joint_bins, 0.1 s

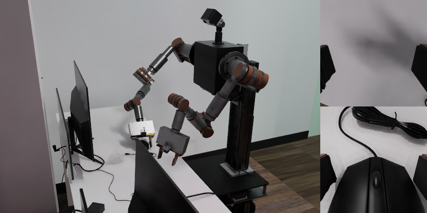R joints -37 94 32 -39 77 47 -55, 479 132 27, 5 69 -72, 100 -5 2, 72. L joints -114 -106 75 -119 24 120 -25, 464 455 107, 29 2 -96, 61 -77 17, 72. Camera 941 1679 859, -32 -88 -34, -94 34 0

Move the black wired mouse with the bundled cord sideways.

128 128 128 128 128 128 128 254 128 128 128 128 128 128 128 255
